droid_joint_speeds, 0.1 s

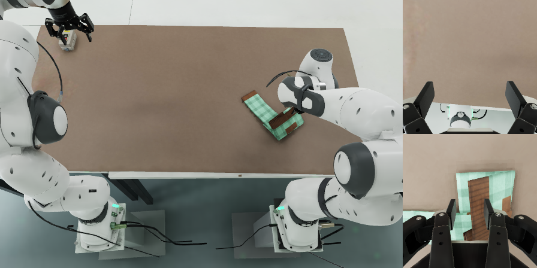R joints 1 -17 1 -152 0 136 57, 405 -391 66, 0 0 -100, -82 -57 0, 39. L joints -2 1 2 -93 -2 88 -5, 540 444 311, -11 -4 -99, 15 -99 2, 88. Camera -195 -14 1123, 41 0 -91, 1 -100 0

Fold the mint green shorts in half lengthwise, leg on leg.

[0.00, 0.00, 0.00, 0.00, 0.00, 0.01, 0.01, 0.60, 0.00, 0.00, 0.00, 0.00, 0.00, 0.00, 0.00, 0.00]
